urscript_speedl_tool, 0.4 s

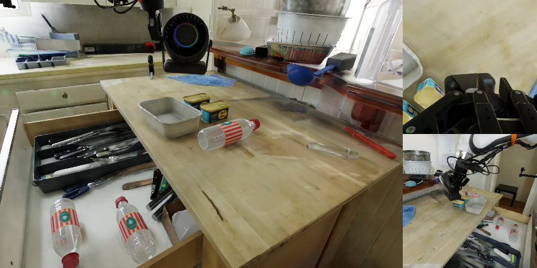R -141 104 829, 7 96 25, -3 -25 97, 24. Camera 312, 2 47 88, 100 -4 0

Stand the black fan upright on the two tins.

speedl(in_tool([-0.127, -0.032, -0.001, 0.05, -0.21, 0.53]), a=5)
rq_move(255)
